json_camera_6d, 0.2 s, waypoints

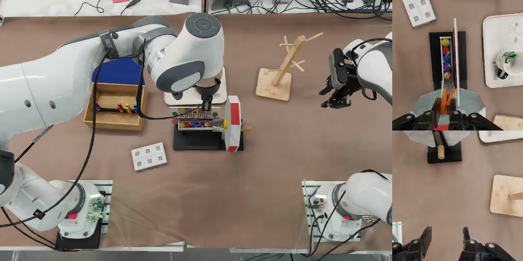R 447 -112 815, -21 36 91, 9 -92 38, 45. L 40 -97 786, 7 32 94, 5 -95 32, 14. Camera 1046, -1 -32 -95
{"right": {"position": [0.447, -0.112, 0.815], "rotation": [-0.974, -0.157, -0.161, 0.085, -0.919, 0.384], "gripper": 0.045}, "left": {"position": [0.040, -0.097, 0.786], "rotation": [-0.997, -0.026, 0.079, 0.050, -0.946, 0.319], "gripper": 0.014}}

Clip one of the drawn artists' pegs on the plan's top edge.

{"right": {"position": [0.447, -0.111, 0.815], "rotation": [-0.974, -0.157, -0.161, 0.085, -0.919, 0.384], "gripper": 0.045}, "left": {"position": [0.042, -0.107, 0.797], "rotation": [-0.999, -0.007, 0.053, 0.022, -0.958, 0.287], "gripper": 0.000}}
